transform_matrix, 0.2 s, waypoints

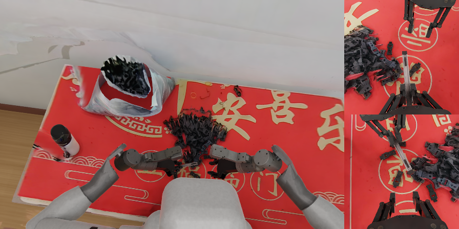R 320 -78 117, 11 64 -76, 99 -15 1, 32. L 327 46 105, 18 -72 -67, -97 -24 0, 10. Camera -38 57 1239, 46 3 -89, 6 -100 0
right matrix: 0.108 0.988 0.111 0.320 0.754 -0.154 0.639 -0.078 0.648 0.014 -0.761 0.117; gripper: 0.032
left matrix: 0.159 -0.970 0.185 0.327 -0.647 -0.244 -0.723 0.046 0.746 -0.004 -0.666 0.105; gripper: 0.010

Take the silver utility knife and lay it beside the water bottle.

right matrix: 0.316 0.909 0.272 0.309 0.684 -0.417 0.599 -0.051 0.657 -0.003 -0.753 0.078; gripper: 0.033
left matrix: 0.313 -0.886 0.343 0.330 -0.595 -0.464 -0.656 0.110 0.740 0.001 -0.673 0.096; gripper: 0.000
